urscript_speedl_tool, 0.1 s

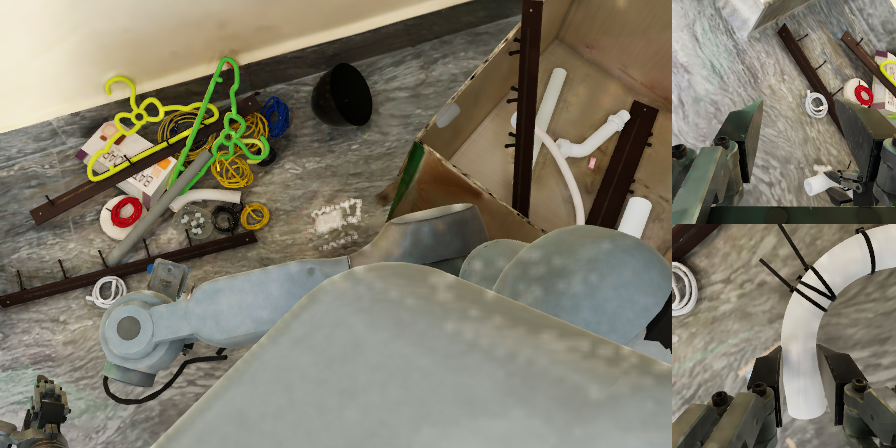R -255 1118 259, -12 97 21, 95 17 -25, 23. L -376 944 139, -42 71 57, 33 -47 82, 47. Camera 1202, 0 93 37, 100 0 0

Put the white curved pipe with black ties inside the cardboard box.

speedl(in_tool([0.100, 0.041, -0.075, 0.29, 0.01, 0.28]), a=5) # right
rq_move(255) # right
speedl(in_tool([0.000, 0.000, 0.000, 0.00, 0.00, 0.00]), a=5) # left
rq_move(141) # left
